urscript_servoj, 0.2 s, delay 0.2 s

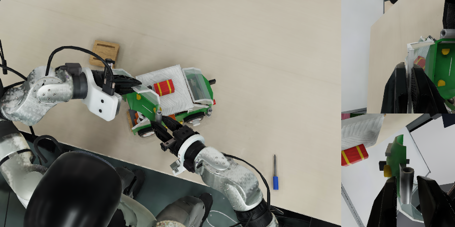R joints -38 -77 3 -36 -57 -46 6, 234 -31 235, 38 86 -35, -78 50 38, 23. L joints -88 72 -24 -35 -41 55 -51, 265 29 311, 49 -72 -48, -70 0 -72, 5. Camera 55 -128 928, 28 11 -95, 36 -93 0
servoj([-0.6682, -1.3421, 0.0600, -0.6307, -0.9911, -0.8102, 0.1009]) # right
rq_move(185) # right
servoj([-1.5300, 1.2508, -0.4128, -0.6068, -0.7213, 0.9581, -0.8957]) # left
rq_move(240) # left

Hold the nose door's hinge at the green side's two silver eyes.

servoj([-0.5027, -1.4220, -0.1365, -0.6198, -0.9753, -0.8523, -0.0075]) # right
rq_move(184) # right
servoj([-1.5300, 1.2508, -0.4113, -0.6068, -0.7226, 0.9560, -0.8911]) # left
rq_move(255) # left
